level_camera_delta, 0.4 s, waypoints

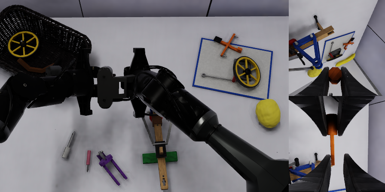R -35 715 358, -31 78 53, 0 -56 83, 15. L -84 739 367, 65 65 40, -1 -52 85, 14. Camera 931, 0 92 40, 100 0 0

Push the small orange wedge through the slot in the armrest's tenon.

R513519445499491476501 L505520483491500498486
